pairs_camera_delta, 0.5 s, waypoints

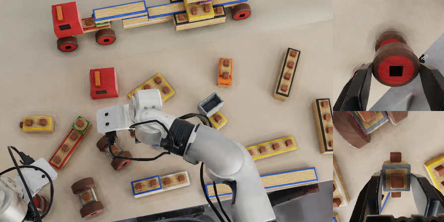R -55 44 895, -8 34 94, -13 -94 32, 31. L -285 194 837, 0 31 95, 68 69 -23, 51. Camera 929, 0 -32 -95

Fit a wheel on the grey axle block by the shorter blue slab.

R: position x=+7 y=-5 z=-7 rotation rx=+0.2 ry=-1.9 rz=+0.0 grip=-31 | L: position x=+9 y=-8 z=-6 rotation rx=+1.1 ry=+2.5 rz=+0.2 grip=-43
